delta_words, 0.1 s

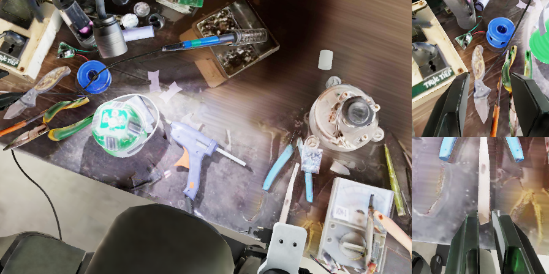R 125 1006 -7, 16 73 66, 97 0 -24, 11. L -303 904 218, 62 69 38, 57 -6 -82, 37. Camera 1017, 0 99 15, 100 0 0

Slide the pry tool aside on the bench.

R right 0 close 11 L left 1 up 4 away 3 tipaway 1 close 1
